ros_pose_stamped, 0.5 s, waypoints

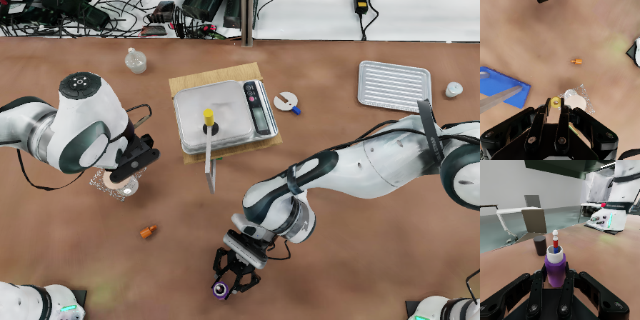R 66 60 48, -75 53 -40, 58 81 -1, 41. L 361 293 195, 0 0 -100, -62 78 0, 26. Camera 3 0 1023, 42 2 -91, 3 -100 -1
right_pose: {position: {x: 0.0662, y: 0.0599, z: 0.0478}, orientation: {x: -0.258, y: -0.796, z: -0.165, w: 0.522}}
right_gripper: {position: 0.0406}
left_pose: {position: {x: 0.3614, y: 0.2933, z: 0.1954}, orientation: {x: -0.330, y: 0.944, z: 0.002, w: 0.002}}
left_gripper: {position: 0.0257}

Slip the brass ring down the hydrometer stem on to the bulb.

right_pose: {position: {x: 0.0662, y: 0.0598, z: 0.0477}, orientation: {x: -0.258, y: -0.796, z: -0.165, w: 0.522}}
right_gripper: {position: 0.0000}
left_pose: {position: {x: 0.1750, y: 0.1762, z: 0.2065}, orientation: {x: -0.182, y: 0.983, z: 0.002, w: -0.002}}
left_gripper: {position: 0.0003}
